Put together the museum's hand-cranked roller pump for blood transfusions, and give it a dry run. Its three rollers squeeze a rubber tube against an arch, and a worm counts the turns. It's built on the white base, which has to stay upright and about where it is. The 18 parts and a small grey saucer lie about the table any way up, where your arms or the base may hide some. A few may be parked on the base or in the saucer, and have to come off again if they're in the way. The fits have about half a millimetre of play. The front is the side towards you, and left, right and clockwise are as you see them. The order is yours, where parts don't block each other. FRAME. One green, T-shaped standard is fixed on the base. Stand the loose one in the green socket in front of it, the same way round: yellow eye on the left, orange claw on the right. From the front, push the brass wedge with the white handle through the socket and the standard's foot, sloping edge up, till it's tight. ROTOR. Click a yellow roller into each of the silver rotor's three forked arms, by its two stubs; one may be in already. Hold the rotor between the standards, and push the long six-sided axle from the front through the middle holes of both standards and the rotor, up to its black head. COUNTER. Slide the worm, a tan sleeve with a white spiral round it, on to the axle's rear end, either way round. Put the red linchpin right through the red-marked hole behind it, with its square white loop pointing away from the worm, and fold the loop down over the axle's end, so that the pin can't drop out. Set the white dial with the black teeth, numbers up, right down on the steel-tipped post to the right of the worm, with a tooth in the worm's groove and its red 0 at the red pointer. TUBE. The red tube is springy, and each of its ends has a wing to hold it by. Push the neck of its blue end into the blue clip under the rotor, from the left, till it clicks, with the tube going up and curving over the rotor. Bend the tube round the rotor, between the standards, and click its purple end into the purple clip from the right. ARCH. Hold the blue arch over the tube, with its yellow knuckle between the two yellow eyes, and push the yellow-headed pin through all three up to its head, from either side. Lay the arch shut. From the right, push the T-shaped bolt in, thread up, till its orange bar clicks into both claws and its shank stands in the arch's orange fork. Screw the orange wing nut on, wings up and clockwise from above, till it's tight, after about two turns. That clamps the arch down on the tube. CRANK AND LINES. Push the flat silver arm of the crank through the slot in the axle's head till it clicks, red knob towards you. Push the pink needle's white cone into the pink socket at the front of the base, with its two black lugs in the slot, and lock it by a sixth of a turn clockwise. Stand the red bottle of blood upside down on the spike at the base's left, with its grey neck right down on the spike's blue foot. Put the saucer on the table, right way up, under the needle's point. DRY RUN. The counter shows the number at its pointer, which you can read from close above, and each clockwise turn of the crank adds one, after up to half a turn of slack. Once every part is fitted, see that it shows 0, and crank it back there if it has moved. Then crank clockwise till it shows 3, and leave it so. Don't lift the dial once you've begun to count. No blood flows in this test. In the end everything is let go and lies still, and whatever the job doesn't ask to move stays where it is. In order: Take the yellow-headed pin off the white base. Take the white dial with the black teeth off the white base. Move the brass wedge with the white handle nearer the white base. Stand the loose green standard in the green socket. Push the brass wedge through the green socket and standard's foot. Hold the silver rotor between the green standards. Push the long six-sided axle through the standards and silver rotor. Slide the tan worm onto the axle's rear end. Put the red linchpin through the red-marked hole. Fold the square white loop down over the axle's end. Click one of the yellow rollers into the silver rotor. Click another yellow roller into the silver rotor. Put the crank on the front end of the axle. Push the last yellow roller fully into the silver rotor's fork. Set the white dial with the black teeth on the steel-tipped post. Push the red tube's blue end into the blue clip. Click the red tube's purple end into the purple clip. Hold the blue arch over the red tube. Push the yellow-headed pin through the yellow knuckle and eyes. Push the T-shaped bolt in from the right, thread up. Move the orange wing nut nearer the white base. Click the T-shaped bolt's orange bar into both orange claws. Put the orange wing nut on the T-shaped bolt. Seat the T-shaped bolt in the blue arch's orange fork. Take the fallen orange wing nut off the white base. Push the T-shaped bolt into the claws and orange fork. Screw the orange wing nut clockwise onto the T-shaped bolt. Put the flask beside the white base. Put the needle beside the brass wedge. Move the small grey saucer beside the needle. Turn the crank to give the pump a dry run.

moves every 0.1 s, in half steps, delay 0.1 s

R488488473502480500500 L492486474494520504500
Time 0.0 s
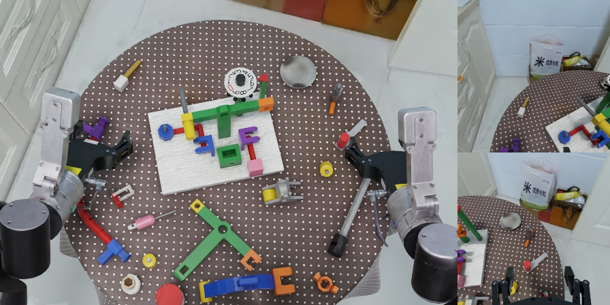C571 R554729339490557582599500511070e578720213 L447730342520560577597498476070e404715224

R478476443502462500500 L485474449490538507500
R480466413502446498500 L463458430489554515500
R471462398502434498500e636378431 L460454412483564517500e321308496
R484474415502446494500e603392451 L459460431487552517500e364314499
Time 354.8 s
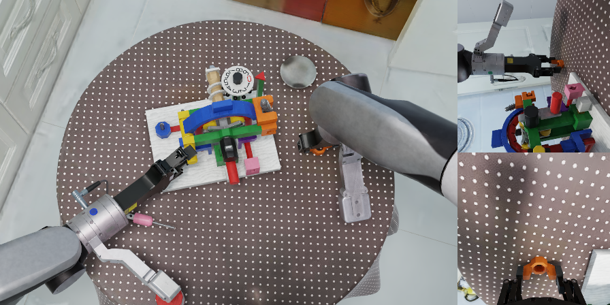C571 R537761348497599514402500480043e580652287 L482736335574513566485599498016e379685253

hold
hold
R502502498500500500515
R502500498500500500515
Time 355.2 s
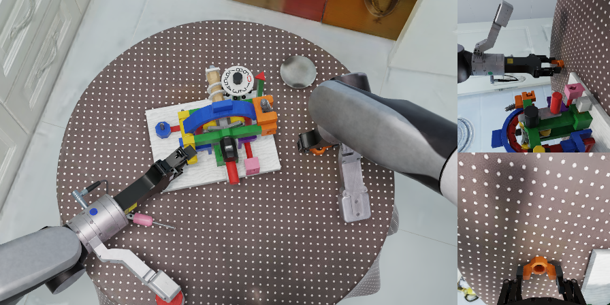C571 R537761348497599514402500480044e580652287 L482736335574513566485599498016e379685253

R502500498500500500514
hold
hold
hold
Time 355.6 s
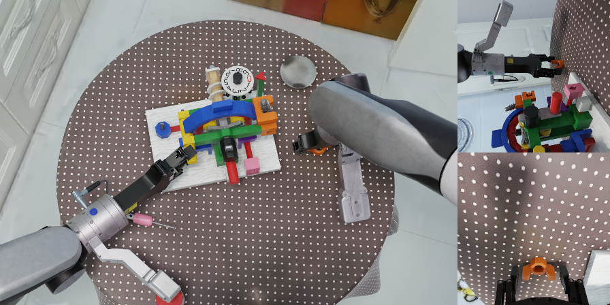C571 R537761347497599514402500480057e580651287 L482736335574513566485599498016e379685253

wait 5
R500482498
R502462496
R498434498502488502500
R494418500504478502500
R486404507506458504470
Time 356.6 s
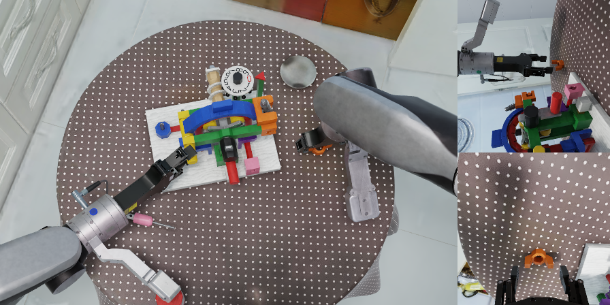C571 R537753346496599514403500474057e583647285 L482736335574513566485599498016e379685253

R481398511506440504470
R469402514506436506480
R457410515506436506495
R441422514506436504500
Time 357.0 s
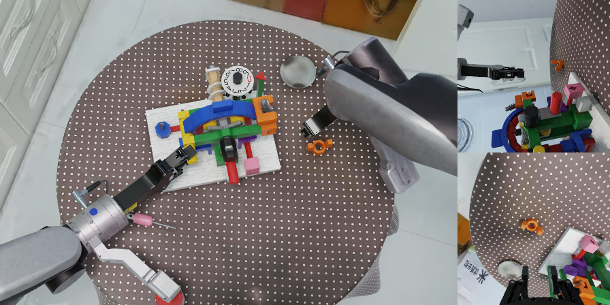C571 R533736348488598515420499440029e586640283 L482736335574513566485599498016e379685253

R429428515508436503500
R427444513508434503500e441448510
R433458514508434503500e441462512
R453476511506450500500
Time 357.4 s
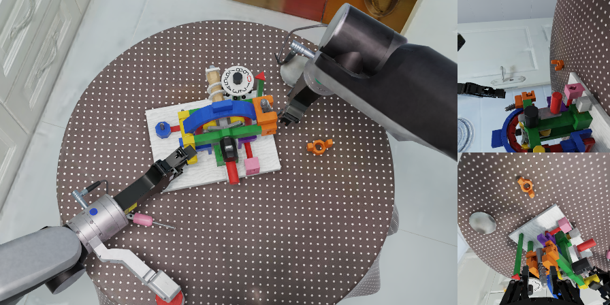C571 R518721350477597510462501407029e578631284 L482736335574513566485599498016e379685253

R466492506504466500500
R484500503502482500500
R494502500
hold
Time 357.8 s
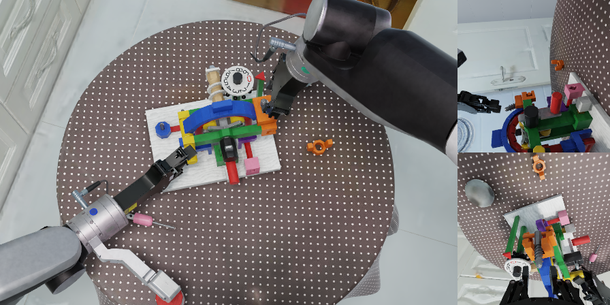C571 R513719352474596508483503402029e572628285 L482736335574513566485599498016e379685253

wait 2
R494514500500502500500
R492524501500504500500
R492522499
R494518500
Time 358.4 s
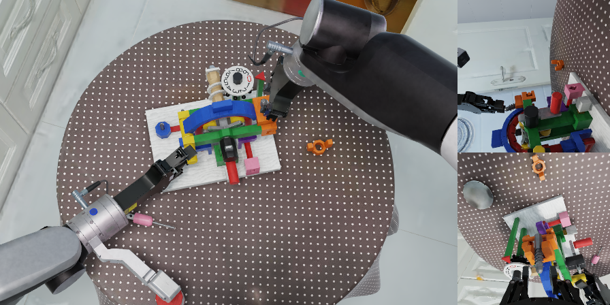C571 R512722352475596508482503402029e572630286 L482736335574513566485599498016e379685253

R494516502498502500500
R492516503
R494512500e504518506
R494512500e506518504
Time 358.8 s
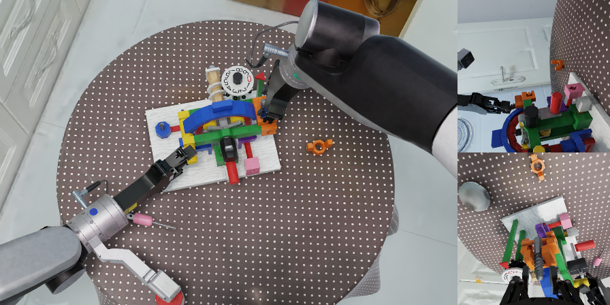C571 R511725352475597508481503402029e571632287 L482736335574513566485599498016e379685253

R494514498
R498514500
R498506502
hold
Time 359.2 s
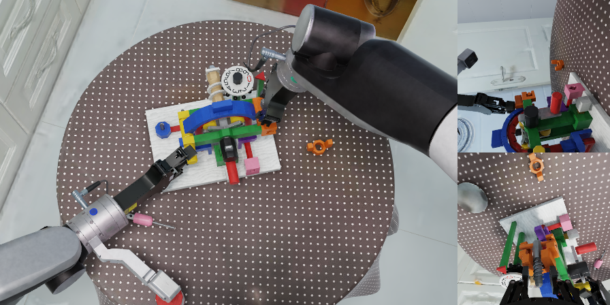C571 R511727352475597507481502402029e571635288 L482736335574513566485599498016e379685253

hold
hold
hold
R498500500500502500472
R498500500500502500471
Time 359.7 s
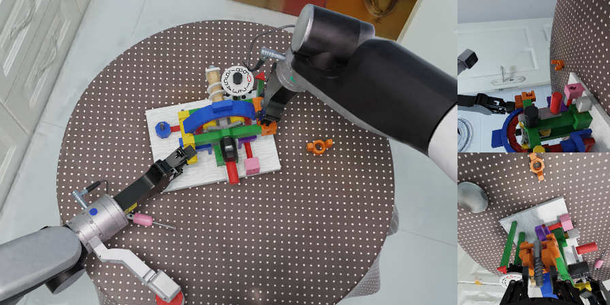C571 R511728352475597507481502402029e571635288 L482736335574513566485599498016e379685253

R500500498500500500483
R500500498500500500487
R498500498500500500486
R498500500500500500486
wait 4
R500500498500496506490
R500500498501494512490
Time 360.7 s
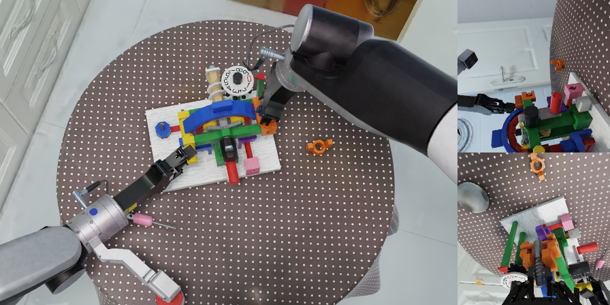C571 R510727352475596508480503402014e571635288 L482736335574513566485599498016e378685253

R502500498499492516490
R502500496497490518490
R502500496497490518490
R502500496499490518490
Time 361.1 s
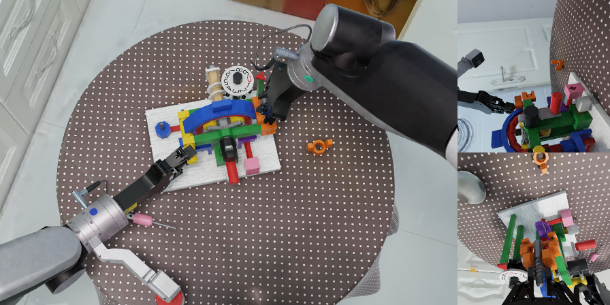C571 R510727352464593506487501401014e575637287 L482736335574513566485599497016e378685253

R502500496499490516490
R502500498499492514490
R502500498499494512490
R502498498499496512490
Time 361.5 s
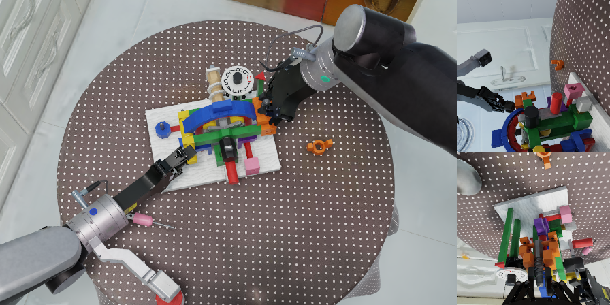C571 R511727352454589503493500400014e579640286 L482736335574513566485599498016e378685253

R498500498500498502490
R496500498501498492490
R494500496501498488490
R496502496501498490490
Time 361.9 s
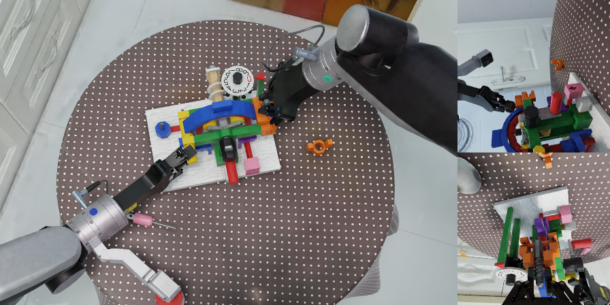C571 R511727352454589503495500400014e579640286 L482736335574513566485599498016e378685253

R498502498502500494490
R498504498
R498504498
R498502498
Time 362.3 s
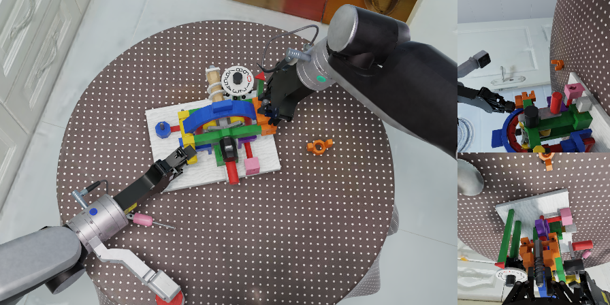C571 R511727352458591503495501400014e577639287 L482736335574513566485599498016e378685253

R498502496
R498502496
R498502498
R498502498
R498502496
R498502496
R500502496
R500502494
R500502494500498500515
R500502496500498498515
R500502496500500498513
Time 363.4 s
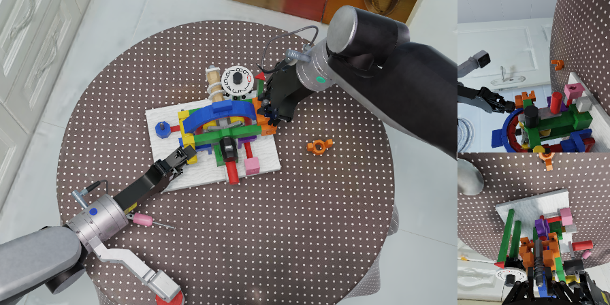C571 R510728352458591504495502400020e577639287 L482736335574513566485599498016e378685253

hold
hold
R504498502
R504500502
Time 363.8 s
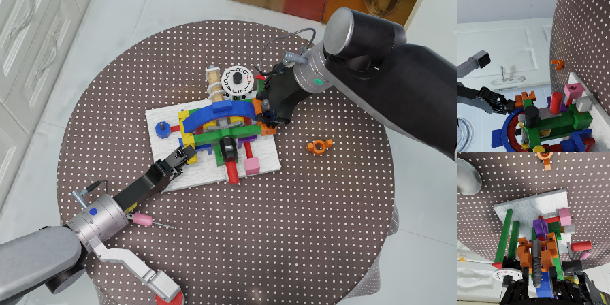C571 R510728351458591503495502400028e577638287 L482736335574513566485599498016e378685253

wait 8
R508482499
R514466499
R524462498498508500500
R532468496498518500500
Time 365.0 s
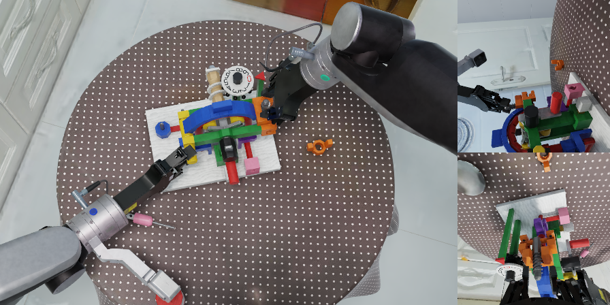C571 R512725351459591504495502400028e578637286 L482736335574513566485599498016e378685253

R540504491496546496533
R545538487494568494533
R544556475492570495522
R546560475492570495506
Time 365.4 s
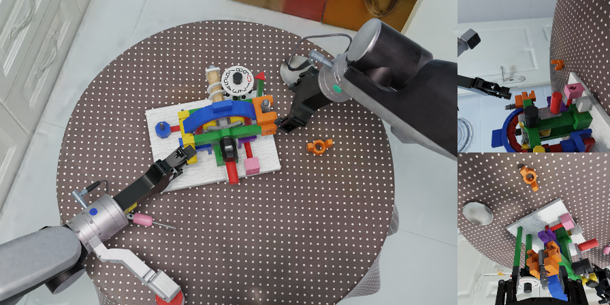C571 R521727351466592516457500410057e587637281 L482736335574513566485599498016e378685253

R545560477492572495500
R544562475490572495500
R544562475490574495500
R546564475490576495500
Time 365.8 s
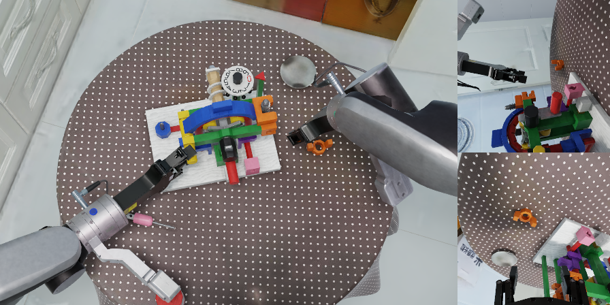C571 R530737348479594525421499439060e594646278 L482736335574513566485599498016e378685253

R535550480494558496500
R523536486496538496500
R510518493498518498500
R500506498
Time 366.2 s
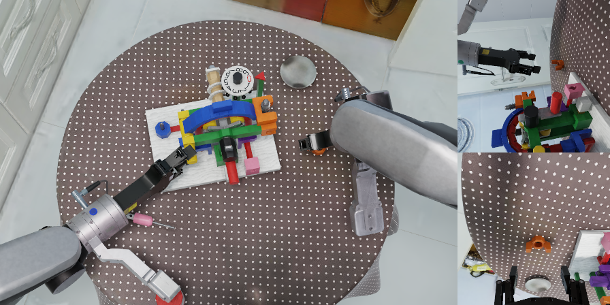C571 R538747344494596527402500479060e595651278 L482736335574513566485599498016e378685253

hold
hold
R494524506
R493540511
R494540504498500500500
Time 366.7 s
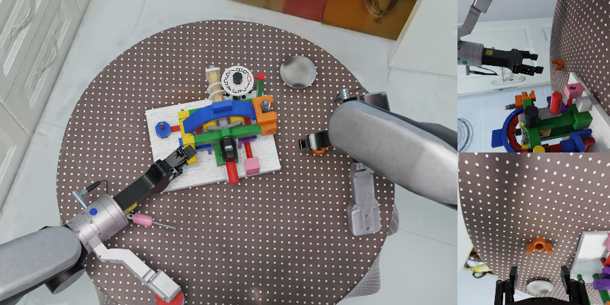C571 R538749345494596527402500480060e594652279 L482736335574513566485599498016e378685253

R494532504
R494528506
R496526504
R496518504
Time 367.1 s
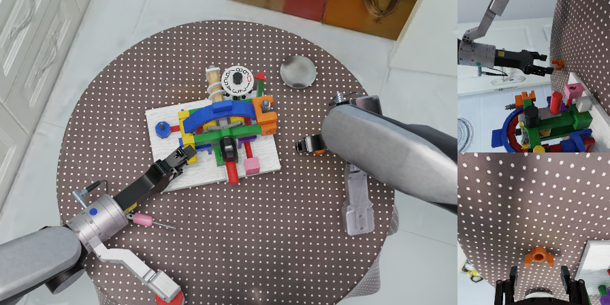C571 R537756347494596526402500480060e592656281 L482736335574513566485599498016e378685253

R496516504
R496516504
R496516502
R496516502
